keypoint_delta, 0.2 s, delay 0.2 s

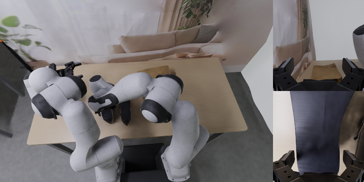R -222 1068 440, 6 97 -25, 94 2 33, 85. L -361 811 629, 96 -12 24, 25 10 -96, 85. Camera 1157, -1 86 50, 100 1 0

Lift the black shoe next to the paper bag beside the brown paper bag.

R500521495538501514463498488 L500500500499500504501500496
